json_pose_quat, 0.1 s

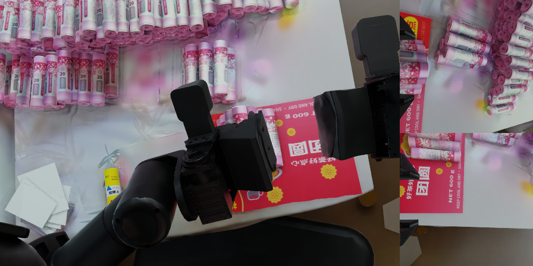R 328 -236 130, 22 24 -95, 19 -96 -20, 50. L 327 -37 118, 62 5 -78, 19 -98 9, 70. Camera 141 -197 852, 22 28 -94, 6 -96 -27
{"right": {"position": [0.328, -0.236, 0.130], "rotation": [0.113, -0.983, -0.085, -0.120], "gripper": 0.050}, "left": {"position": [0.327, -0.037, 0.118], "rotation": [0.010, 0.938, 0.107, 0.329], "gripper": 0.070}}

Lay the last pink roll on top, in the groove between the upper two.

{"right": {"position": [0.328, -0.237, 0.130], "rotation": [0.112, -0.983, -0.085, -0.121]}, "left": {"position": [0.330, -0.037, 0.120], "rotation": [0.015, 0.937, 0.108, 0.332]}}
